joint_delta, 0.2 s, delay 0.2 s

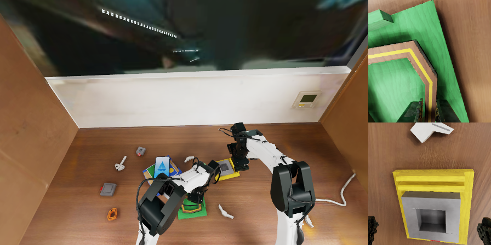R joints 11 119 97 -57 0 91, 432 -162 89, 17 4 -98, -97 -17 -17, 87. L joints -41 117 78 -58 -11 -118, 279 55 26, 3 21 -98, 97 -22 -2, 8. Camera -49 68 882, 69 2 -72, 0 -100 -3

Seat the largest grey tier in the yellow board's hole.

R500500500500500500501 L501504503495504501512
